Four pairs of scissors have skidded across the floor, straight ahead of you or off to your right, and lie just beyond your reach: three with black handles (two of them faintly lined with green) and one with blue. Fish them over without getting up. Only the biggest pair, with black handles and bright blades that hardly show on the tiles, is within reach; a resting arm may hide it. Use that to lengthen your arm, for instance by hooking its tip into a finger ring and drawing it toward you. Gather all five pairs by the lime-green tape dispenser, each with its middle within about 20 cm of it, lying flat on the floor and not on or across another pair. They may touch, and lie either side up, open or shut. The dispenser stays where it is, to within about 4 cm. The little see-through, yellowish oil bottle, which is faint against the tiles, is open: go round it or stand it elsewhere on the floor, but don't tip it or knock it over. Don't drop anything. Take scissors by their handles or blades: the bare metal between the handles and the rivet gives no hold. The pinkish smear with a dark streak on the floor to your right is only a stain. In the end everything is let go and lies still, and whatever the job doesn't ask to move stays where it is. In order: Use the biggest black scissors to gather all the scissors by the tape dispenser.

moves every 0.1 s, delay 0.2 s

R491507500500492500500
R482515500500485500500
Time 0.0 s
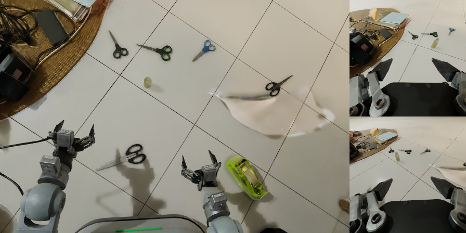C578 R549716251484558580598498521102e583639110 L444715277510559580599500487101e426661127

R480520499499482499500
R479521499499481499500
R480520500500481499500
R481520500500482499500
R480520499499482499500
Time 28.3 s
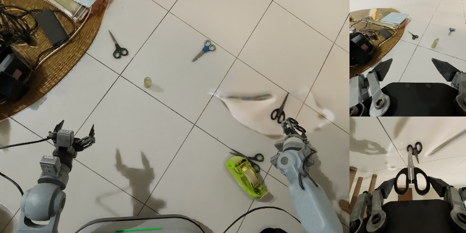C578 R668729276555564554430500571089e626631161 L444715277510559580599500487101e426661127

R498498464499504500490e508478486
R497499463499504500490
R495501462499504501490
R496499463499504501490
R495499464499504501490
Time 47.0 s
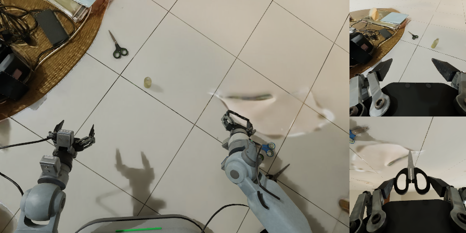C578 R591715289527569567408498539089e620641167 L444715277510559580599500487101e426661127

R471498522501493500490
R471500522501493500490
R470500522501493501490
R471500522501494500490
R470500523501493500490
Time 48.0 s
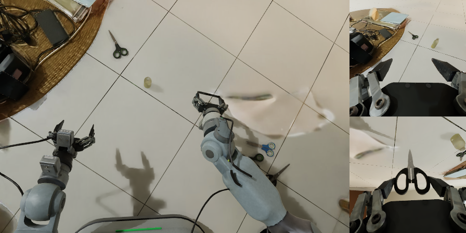C578 R561715310510567573401498516089e608653184 L444715277510559580599500487101e426661127

R470501522501493500490
R471502521501493500490
R471501521501493500490
R471502522501493500490
R470502522501493500490
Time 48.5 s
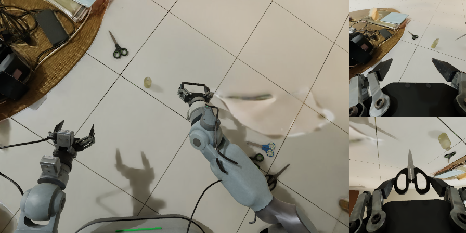C578 R546716319501567575400497503089e601656193 L444715277510559580599500487101e426661127

R471502521501494499490
R471502521501494499490
R470502520501493500490e489497525
R471503521501493500490e490495525
R471503522501493500490
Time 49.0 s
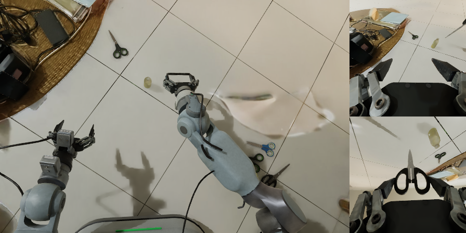C578 R530718329492565575400498491089e593658204 L444715277510559580599500487101e426661127

R470502521501493500490
R471503520501494499490
R470504521501493499490
R470504519500493500490
R473503520501494500490
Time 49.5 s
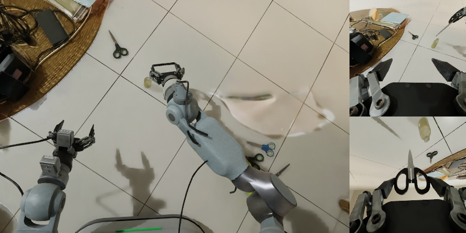C578 R515719339483564575402498479089e586656215 L444715277510559580599500487101e426661127

R471504521501494499490
R471505520501493499490
R471504520501493500490
R473505520501494500490
R474505518501495499490e479487523
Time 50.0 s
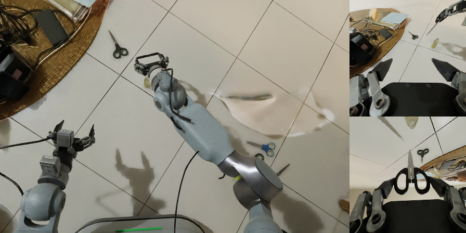C578 R500722348474563573406499467089e575653225 L444715277510559580599500487101e426661127

R484502512500496499490e488489517
R488502510501497499490
R488503510501497500490
R484503508500496500490
R489500508
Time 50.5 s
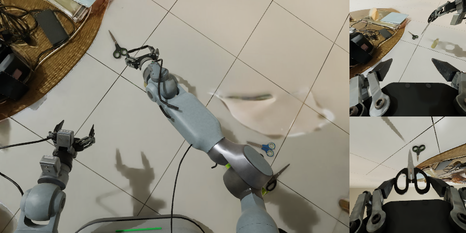C578 R490724354468563571408499460089e568649233 L444715277510559580599500487101e426661127

R492500507501499500490
R491501505501498500490e494492509
R493500505e495491509
R494498506501498499490
R491499505
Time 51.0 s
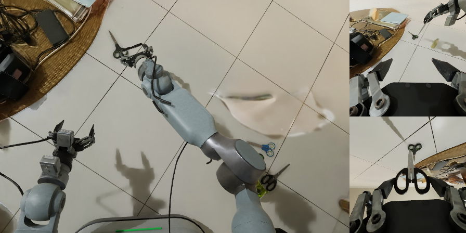C578 R486725357467563571409500458089e563647236 L444715277510559580599500487101e426661127

R492500504500498500490
R496499503
R500498502
R499498501
R498498501
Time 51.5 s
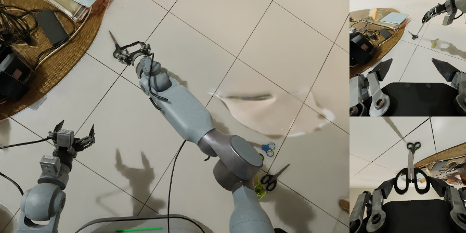C578 R483725358465563570410500456089e560646238 L444715277510559580599500487101e426661127

R499499501
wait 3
R496501502
R494503505
R496507504
R501510502
R504513500
R502513499
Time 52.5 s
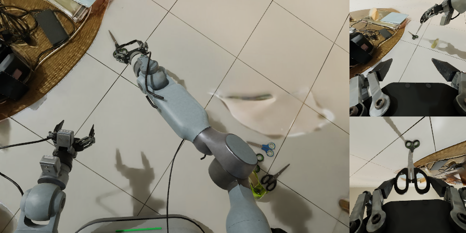C578 R481727359465562570411500455089e556645239 L444715277510559580599500487101e426661127

R504509498
R508505497
R520504495499502500490
R528504492499504500490e527501496
R533503491499505500490e532501494
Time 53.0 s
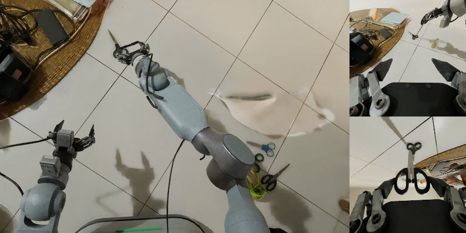C578 R487730359466562570410500457089e560646237 L444715277510559580599500487101e426661127

R533501489500504499490
R531500489499505500490
R531502487499506500490
R532500487499506500490
R532500486499506501490
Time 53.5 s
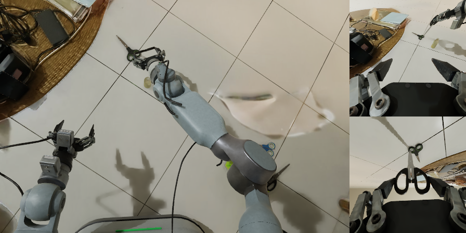C578 R502730355473563573406501465089e572647233 L444715277510559580599500487101e426661127

R532499485499506501490
R531500483499506500490
R529500482499505500490
R529500481499505500490
R530500480499506500490
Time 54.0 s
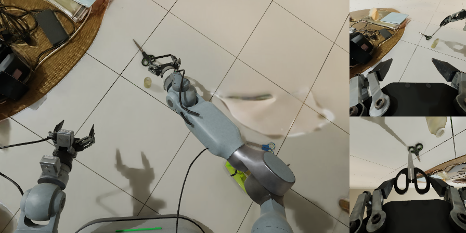C578 R521730347482564574403501476089e586648225 L444715277510559580599500487101e426661127

R529500479499506501490
R527500477499506501490
R528499477499506500490
R526499477499505500490
R525499476500506500490
